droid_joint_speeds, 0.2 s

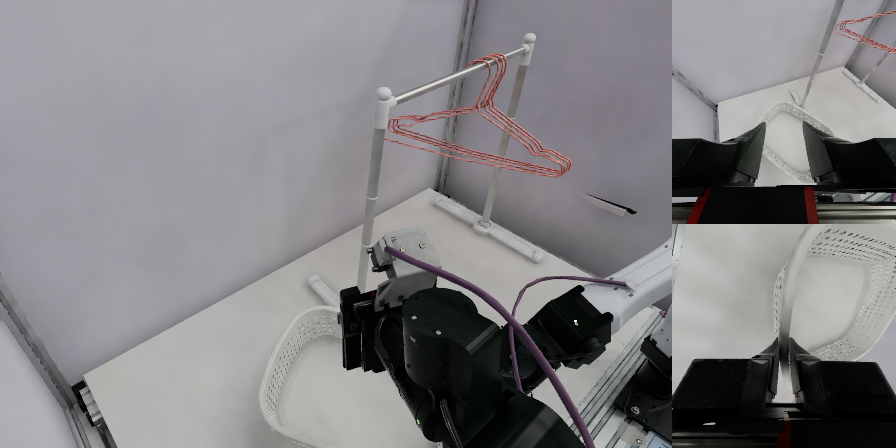R joints 68 104 78 -29 1 -61, 198 106 120, 24 53 -81, 70 49 52, 13. L joints -1 51 74 -34 21 4, 276 248 406, 92 -37 -16, -37 -93 0, 56. Camera 15 521 829, 60 -52 -61, -65 -76 0

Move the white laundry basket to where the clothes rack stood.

[-0.19, 0.38, 0.47, -0.10, -0.15, -0.09, 1.00, 0.00, 0.00, 0.00, 0.00, 0.00, 0.00, 0.34]
